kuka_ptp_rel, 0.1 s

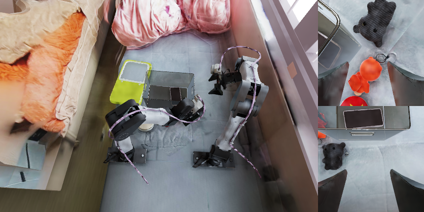R joints -16 117 98 -81 -54 -110, 385 -218 143, 12 81 -58, 99 -8 10, 83. L joints -57 95 45 9 -10 5, 246 -90 61, 55 -53 -65, -78 -60 -18, 73. Camera -195 39 940, 48 3 -88, 5 -100 -1

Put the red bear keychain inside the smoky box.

R: GRIP(83.7)
L: PTP_REL {A1 -0.11, A2 0.36, A3 -0.26, A4 0.46, A5 -0.18, A6 -0.15}
L: GRIP(71.7)
